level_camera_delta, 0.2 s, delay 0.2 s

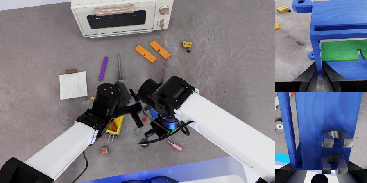R 106 652 115, 15 98 -11, 87 -7 49, 37. L 27 691 225, 77 50 41, 47 0 -88, 7. Camera 764, 0 94 34, 100 0 0

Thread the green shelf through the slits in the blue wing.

R497501505502504503488 L501500499500501500493
